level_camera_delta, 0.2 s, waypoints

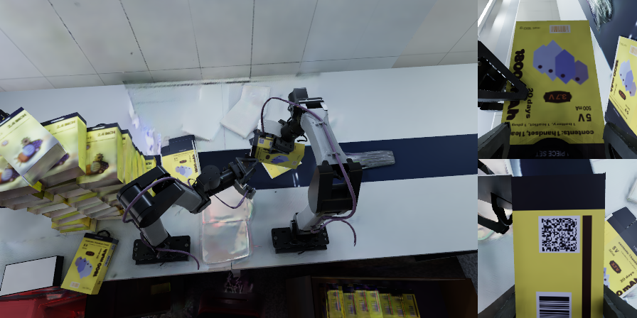R 115 766 448, -43 90 4, 18 4 98, 44. L 47 804 385, 86 10 50, -9 100 -3, 67. Camera 968, -1 89 46, 100 1 0

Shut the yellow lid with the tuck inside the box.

R501500503501500500489 L478497506501494499501
